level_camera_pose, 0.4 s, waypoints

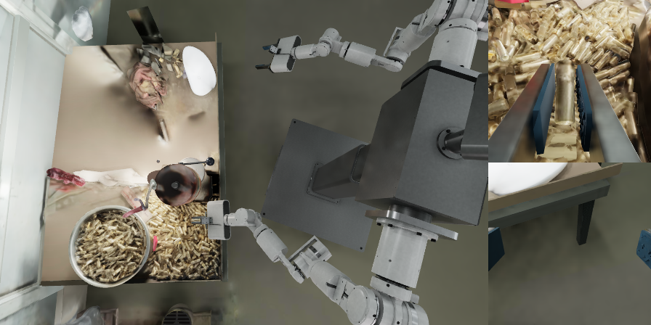R 84 1306 702, -72 65 24, 33 2 94, 94. L -221 1366 -49, -83 56 -3, -5 -1 100, 14. Base. Camera 1466, 0 99 15, 100 0 0
R521826426428565524533502594094 L445842238417556497495499600014 B500500500

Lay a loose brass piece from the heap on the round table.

L464824267412544519521499598000
